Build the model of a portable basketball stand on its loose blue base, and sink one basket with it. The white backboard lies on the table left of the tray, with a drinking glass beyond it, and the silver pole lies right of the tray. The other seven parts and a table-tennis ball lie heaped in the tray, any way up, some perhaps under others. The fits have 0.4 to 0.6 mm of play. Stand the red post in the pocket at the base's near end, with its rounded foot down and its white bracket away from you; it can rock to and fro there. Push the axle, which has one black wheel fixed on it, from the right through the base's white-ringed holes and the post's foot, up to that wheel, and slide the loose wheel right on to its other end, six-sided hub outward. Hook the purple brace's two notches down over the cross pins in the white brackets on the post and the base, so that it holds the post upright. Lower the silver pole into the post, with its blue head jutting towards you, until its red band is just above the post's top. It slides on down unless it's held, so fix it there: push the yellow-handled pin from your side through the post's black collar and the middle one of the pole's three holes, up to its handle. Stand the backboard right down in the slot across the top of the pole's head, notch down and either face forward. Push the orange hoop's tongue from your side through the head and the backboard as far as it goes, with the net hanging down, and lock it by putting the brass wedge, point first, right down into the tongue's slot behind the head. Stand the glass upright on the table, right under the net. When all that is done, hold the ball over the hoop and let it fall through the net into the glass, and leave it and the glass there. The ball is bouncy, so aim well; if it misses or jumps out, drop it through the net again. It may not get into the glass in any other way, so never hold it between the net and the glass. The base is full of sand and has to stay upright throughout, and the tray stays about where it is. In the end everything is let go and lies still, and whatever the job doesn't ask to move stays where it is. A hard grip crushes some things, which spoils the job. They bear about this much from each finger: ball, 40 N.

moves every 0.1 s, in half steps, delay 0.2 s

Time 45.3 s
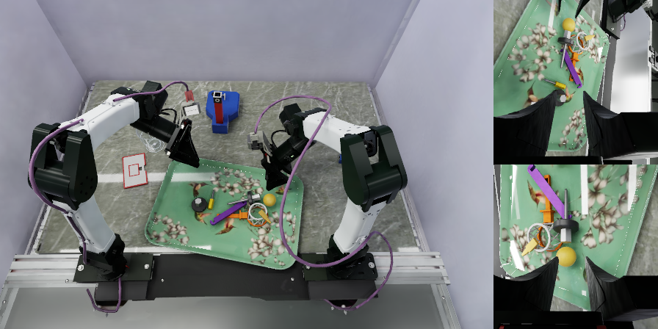C558 R520699359433569474501536593039 L474676365586546479513440421037

R502500493
hold
hold
hold
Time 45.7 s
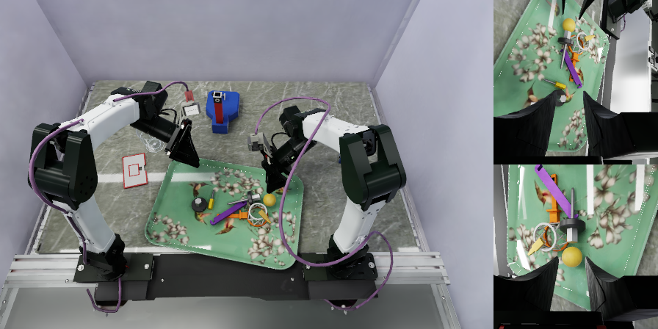C558 R520699357433568471501540592039 L474676365586546479514439422037

hold
R491504504
R483510507503502501500
R472522505
R462534502505504502500
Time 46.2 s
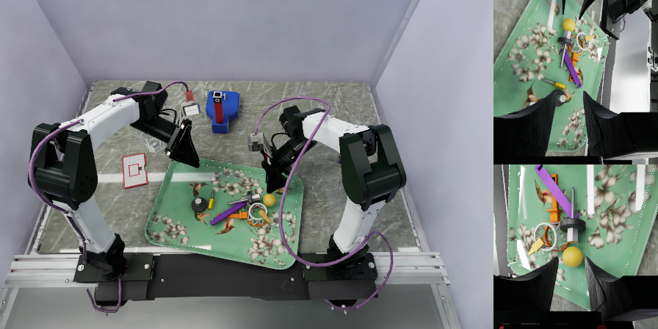C558 R520699357433568471501540592039 L474677365586546479514439422037

R455540496
R453542495503502501500
R460534501
R465528505
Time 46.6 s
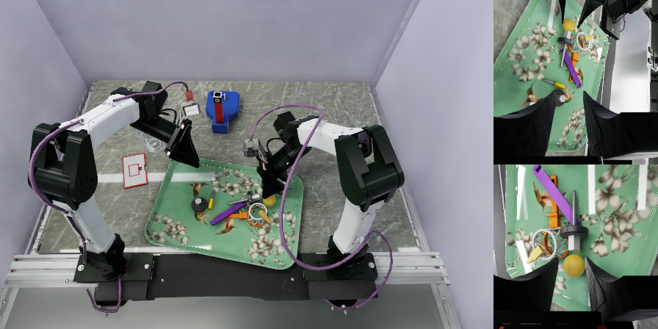C558 R517704354433568470501541591039 L474677365586546479514439422037

R477520507505502502500
R482514509
R487508510
R488506509
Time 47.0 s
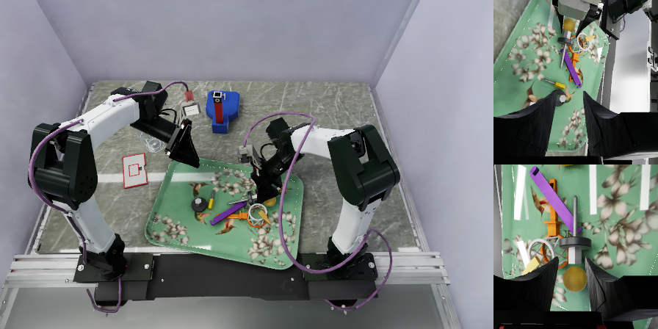C558 R513707352433568470501542591039 L474677365586546479514439422037

R490504508
R490504508
R492504507
R492504507
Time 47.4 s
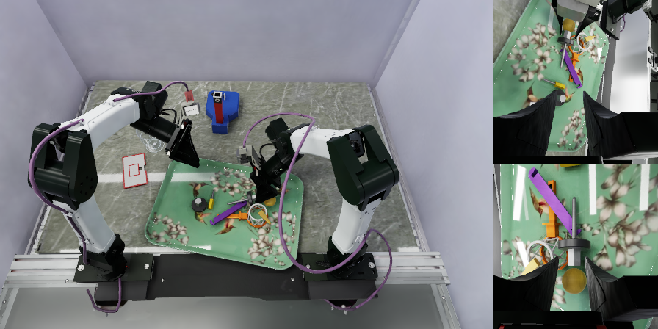C558 R513708353433568470502541591039 L474677365586546479514439422037

R495504504
R499502503
hold
hold
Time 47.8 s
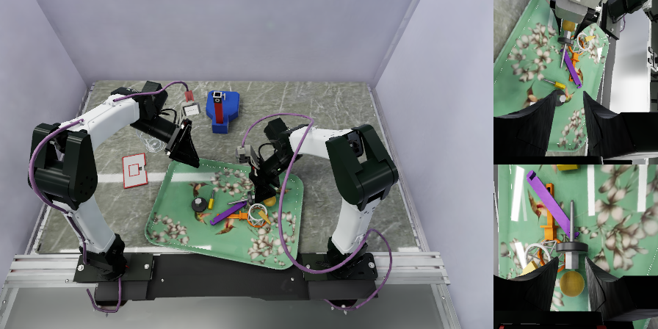C558 R512708353433568471501540592039 L474677365586546479514439422037

hold
R503500501500500500468
R503500501500500500468
R502500499500500500478
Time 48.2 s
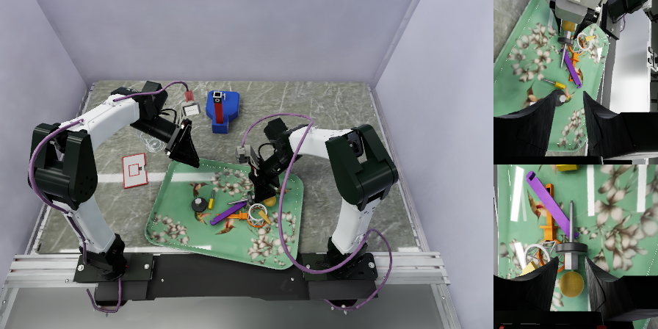C558 R512708353433568471501540592034 L474677365586546479514439422037

R502500499499500498490
R502500499499500498490
R502500499499500498490
R503496497
R504492494497500497490
R506474493495500498490
R507458491494500496490
R504438494
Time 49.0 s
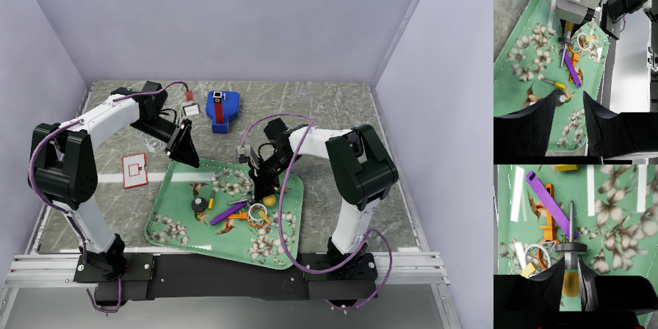C558 R512708353433568471501540591018 L474677365586546479514439422037

R498418505503500501490
R493416516510500503490
R492422518513500506490
R495442515510500505490
